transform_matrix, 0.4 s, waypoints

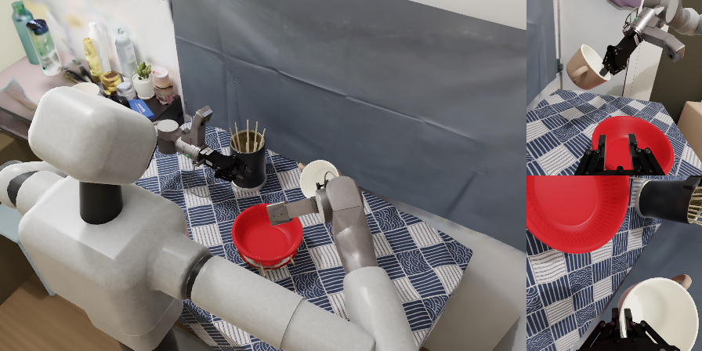R 419 -254 227, 56 31 -76, 55 55 63, 7. L 412 -29 205, -12 -99 -1, -98 11 16, 29. Camera -336 -506 1154, 60 33 -73, 49 -87 0
right matrix: -0.616 0.550 0.564 0.419 0.776 0.548 0.314 -0.254 -0.136 0.630 -0.764 0.227; gripper: 0.007
left matrix: 0.162 -0.980 -0.116 0.412 -0.029 0.113 -0.993 -0.029 0.986 0.164 -0.010 0.205; gripper: 0.029

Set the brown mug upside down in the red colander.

right matrix: -0.673 0.279 0.685 0.420 0.644 0.676 0.358 -0.240 -0.364 0.682 -0.635 0.231; gripper: 0.000
left matrix: 0.159 -0.980 -0.118 0.413 -0.037 0.113 -0.993 -0.028 0.987 0.162 -0.018 0.203; gripper: 0.030
